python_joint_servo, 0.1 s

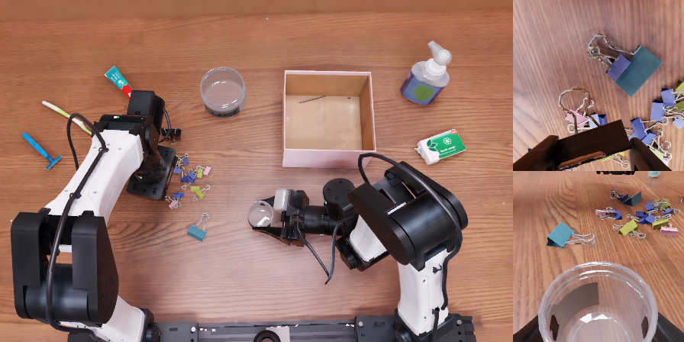R joints 29 121 20 74 -48 -20, 235 21 31, 17 94 -30, 98 -18 -1, 50. L joints -5 100 65 -56 0 -81, 296 223 68, -2 -1 -100, 97 -25 -1, 44. Camera 25 32 908, 33 0 -94, -3 -100 -1
right.servo_j([0.509, 2.112, 0.355, 1.294, -0.841, -0.343])
right.gripper.move(0.050)
left.servo_j([-0.085, 1.748, 1.141, -0.983, 0.001, -1.411])
left.gripper.move(0.044)

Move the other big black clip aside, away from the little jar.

right.gripper.move(0.045)
left.servo_j([-0.054, 1.763, 1.159, -0.985, -0.001, -1.378])
left.gripper.move(0.038)
